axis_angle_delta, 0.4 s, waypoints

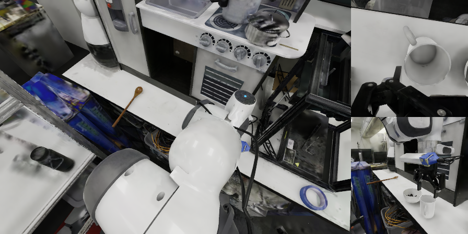R 398 -169 105, 0 0 -100, 13 99 0, 88. Camera 30 -37 857, 50 14 -86, 26 -97 0

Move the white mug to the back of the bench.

position: -0.1 -0.6 -4.3; rotation: -0.29 -0.82 0.49 0.1
